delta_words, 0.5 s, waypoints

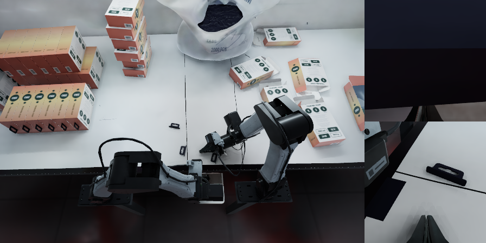R 70 838 319, -89 39 -24, -29 -7 96, 2. L 41 903 214, 8 87 49, 99 -10 1, 3. Camera 851, -2 87 49, 100 2 0

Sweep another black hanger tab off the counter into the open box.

R left 3 near 75 tipnear 5 tipright 3 open 1 L left 7 down 9 away 1 tipleft 2 close 2
